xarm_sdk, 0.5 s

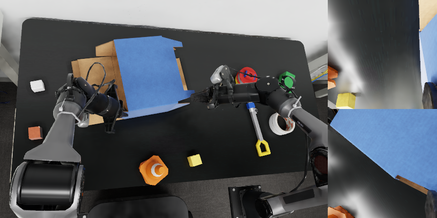R 359 -116 140, 14 73 -67, 61 -59 -52, 0. L 332 112 86, -8 -57 -82, 99 -14 0, 3. Camera 163 197 850, 22 -27 -94, -12 -96 25
right.set_servo_cartesian([358.8, -115.6, 140.3, -142.1, -31.9, 23.5])
right.set_gripper_position(0)
left.set_servo_cartesian([332.3, 112.1, 86.0, 179.8, 35.3, 82.1])
left.set_gripper_position(22)

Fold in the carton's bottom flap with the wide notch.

right.set_servo_cartesian([371.8, -78.3, 108.3, -142.1, -31.9, 24.0])
left.set_servo_cartesian([333.1, 110.2, 88.5, 179.2, 35.5, 88.9])
left.set_gripper_position(0)
